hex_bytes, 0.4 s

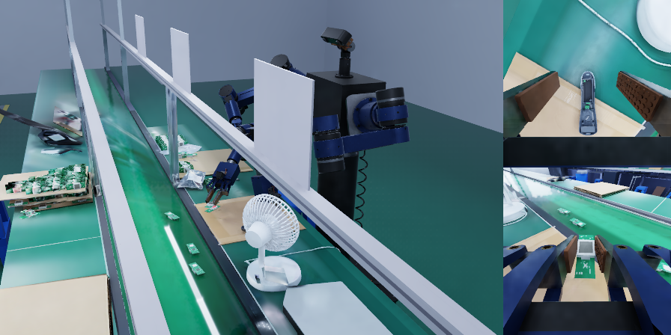R -150 763 1729, -36 47 -81, -91 0 41, 24. L 73 778 1565, 20 97 -16, -60 0 -80, 73. Camera 846, 0 34 94, 100 0 0

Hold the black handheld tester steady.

664A3D6AE6357368C2FFF800800800800800800002
